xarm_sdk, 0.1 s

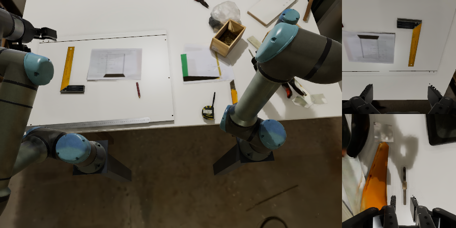R 459 -526 58, -1 1 -100, -19 98 1, 26. L 372 460 428, 48 -1 -88, 2 100 0, 88. Camera -225 23 1115, 36 -2 -93, -7 -100 0
right.set_servo_cartesian([458.8, -525.6, 57.9, 179.6, -0.4, -169.2])
right.set_gripper_position(249)
left.set_servo_cartesian([372.0, 459.8, 428.4, -179.9, 28.8, 179.2])
left.set_gripper_position(850)

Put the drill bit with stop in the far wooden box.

right.set_servo_cartesian([455.6, -521.9, 51.4, 179.6, -0.4, -168.8])
right.set_gripper_position(257)
